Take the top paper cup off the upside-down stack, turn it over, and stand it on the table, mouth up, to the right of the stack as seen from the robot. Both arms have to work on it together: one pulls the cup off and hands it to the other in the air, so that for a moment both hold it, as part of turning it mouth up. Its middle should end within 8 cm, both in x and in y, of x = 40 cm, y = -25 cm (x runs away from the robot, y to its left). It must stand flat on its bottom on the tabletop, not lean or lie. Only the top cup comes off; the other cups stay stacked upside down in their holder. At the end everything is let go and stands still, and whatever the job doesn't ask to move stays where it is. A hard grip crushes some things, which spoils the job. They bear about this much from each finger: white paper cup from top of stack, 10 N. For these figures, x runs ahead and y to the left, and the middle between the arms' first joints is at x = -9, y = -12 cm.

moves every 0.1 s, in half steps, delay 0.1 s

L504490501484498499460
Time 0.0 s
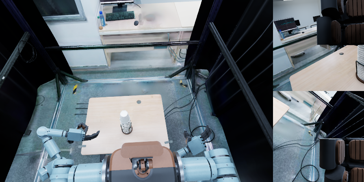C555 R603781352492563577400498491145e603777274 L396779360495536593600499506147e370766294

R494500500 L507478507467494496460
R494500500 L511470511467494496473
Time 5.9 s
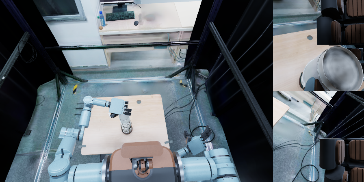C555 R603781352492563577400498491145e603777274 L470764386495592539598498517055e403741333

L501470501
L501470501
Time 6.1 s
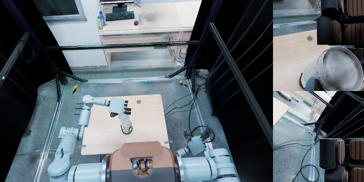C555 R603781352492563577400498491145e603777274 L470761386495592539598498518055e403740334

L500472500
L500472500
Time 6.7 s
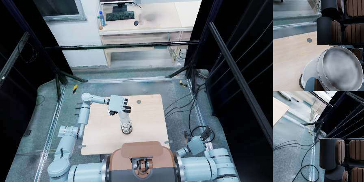C555 R603781352492563577400498491145e603777274 L470755386495592539598498517055e403738335

hold
L524494487500506489500e513512496
L579470454497518458500e548534486
L623438422494526424500e586556470
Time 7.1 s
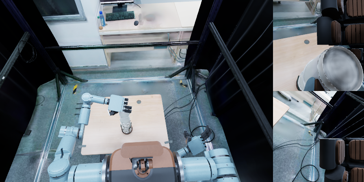C555 R603781352492563577400498491145e603777274 L474752384504592540598489514055e406740334

L620416416490524405500e604560457
L585414435488514410500e597546453
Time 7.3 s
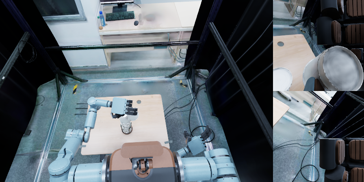C555 R603781352492563577400498491145e603777274 L487744375537586536591459504055e415746331

L542440463490504439500e563530464
L514476486494500477500e525512483
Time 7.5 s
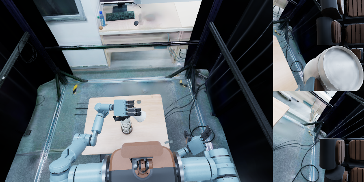C555 R603781352492563577400498491145e603777274 L495736369562572531575434503055e423750326

L503496497
hold
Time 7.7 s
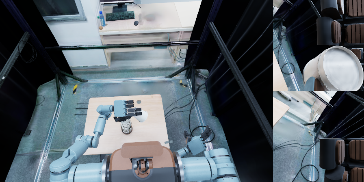C555 R603781352492563577400498491145e603777274 L496734368566569530571430504055e426751325

hold
hold
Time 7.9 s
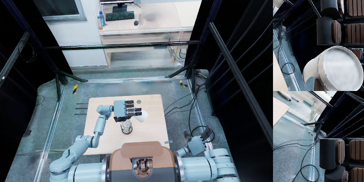C555 R603781352492563577400498491145e603777274 L496734368566569530571430504055e426751325

R492498509503496503500e500500503
R472492531509484511500e503500511
R442484558516470521500e507502524
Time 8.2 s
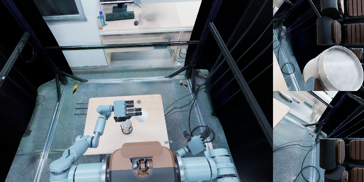C555 R601781354487562578401495488145e603777274 L496734368566569530571430504055e426751325

R413474577521456530500e509502534
R386462584524444538500e512500542
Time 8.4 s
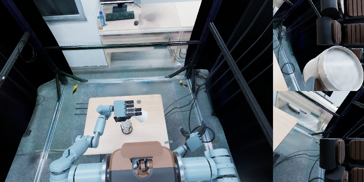C555 R593779361471554579404487473145e604777277 L496734368566569530571430504055e426751325

R362452577524436547500e513498549
R343444562524432552500e512496554
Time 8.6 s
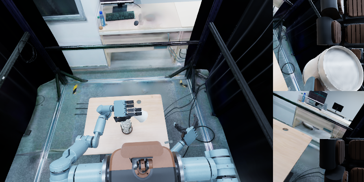C555 R579775370445539574416476451145e605777282 L496734368566569530571430504055e426751325

R333438538520428556500e513494555
R333438512513428558500e514492554
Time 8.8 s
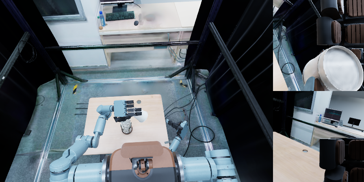C555 R561768376421519558439465429145e607777288 L496734368566569530571430504055e426751325

R344442487507430555500e513490552
R361448470502434549500e514490548
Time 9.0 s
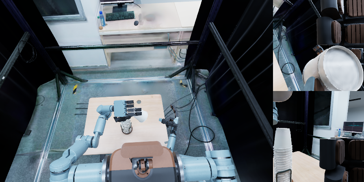C555 R543762376406496535470458414144e608776293 L496734368566569530571430504055e426751325

R384456458495442542500e513490541
R409466455493452535500e509490534
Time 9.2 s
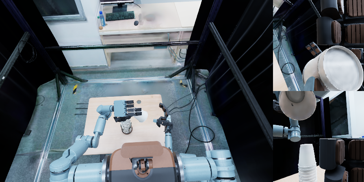C555 R529756372403479512499455411144e609775298 L496734368566569530571430504055e426751325

R436478462493464527500e507492524
R466490478494480514500e506496514
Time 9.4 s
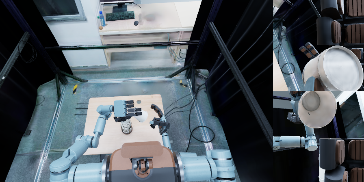C555 R520753368406466496520454414144e610774301 L496734368566569530571430504055e426751325

R489496492497492503500e503498506
hold
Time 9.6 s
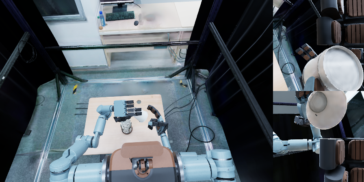C555 R517752366408463492527453416144e610773302 L496734368566569530571430504055e426751325

hold
hold
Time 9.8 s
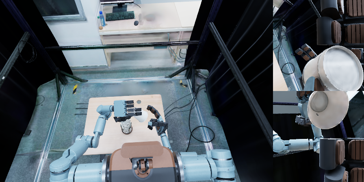C555 R517752366408463491527453416144e611773302 L496734368566569530571430504055e426751325

hold
R493494499501500501495
R486486497501500501495
R482484496500500503493
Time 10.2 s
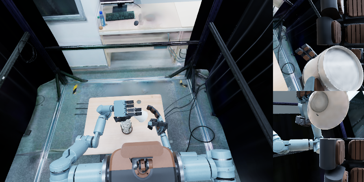C555 R516752366408463491527453416141e610773303 L496734368566569530571430504055e426751325

R483484497500500503493
R483484497501500501493
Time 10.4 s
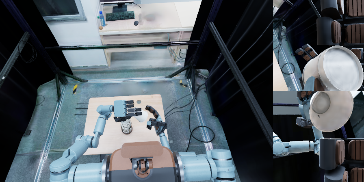C555 R514750365408462491528454416135e608774303 L496734368566569530571430504055e426751325

R482484496500500503493
R482484496500498503493
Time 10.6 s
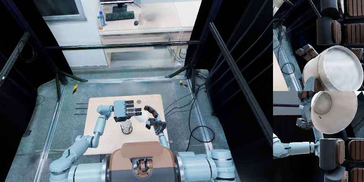C555 R513748365408461491528454416128e606774303 L496734368566569530571430504055e426751325

R484484496501498501493
R483482500501500501493
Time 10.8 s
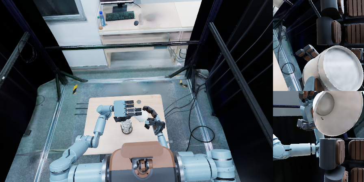C555 R511746365409460490529455416121e604774303 L496734368566569530571430504055e426751325

R482480504501500501493
R484482507500500500493
